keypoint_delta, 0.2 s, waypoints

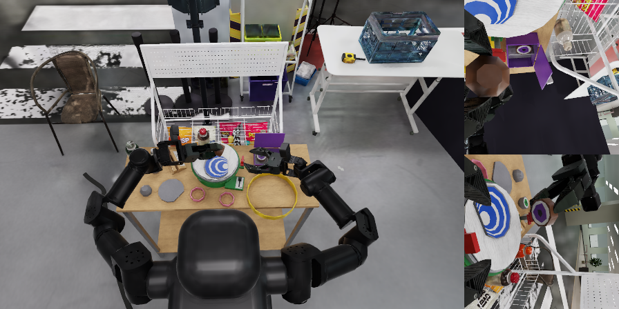R 71 1083 689, -90 24 38, 40 7 91, 72. L -45 1040 698, 87 36 33, 41 -91 -9, 52. Camera 1361, 1 84 55, 100 -1 0

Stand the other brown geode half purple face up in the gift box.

R491509493494466488490465500 L492508489498475499524463494
